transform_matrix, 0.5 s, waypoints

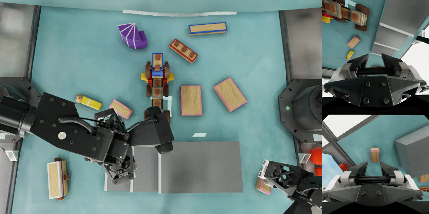R -196 -315 58, 0 -1 -100, 43 90 0, 45. L -115 102 129, 1 3 -100, -95 -31 -2, 47. Camera -131 8 668, 21 -1 -98, 0 -100 1
right matrix: -0.904 0.429 0.004 -0.196 0.429 0.904 -0.006 -0.315 -0.006 -0.004 -1.000 0.058; gripper: 0.045
left matrix: 0.313 -0.950 0.015 -0.115 -0.950 -0.312 0.027 0.102 -0.021 -0.022 -1.000 0.129; gripper: 0.047

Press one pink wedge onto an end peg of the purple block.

right matrix: -0.904 0.428 0.004 -0.196 0.428 0.904 -0.006 -0.315 -0.006 -0.004 -1.000 0.058; gripper: 0.047
left matrix: -0.461 -0.887 0.012 -0.175 -0.887 0.461 0.014 0.190 -0.018 -0.004 -1.000 0.121
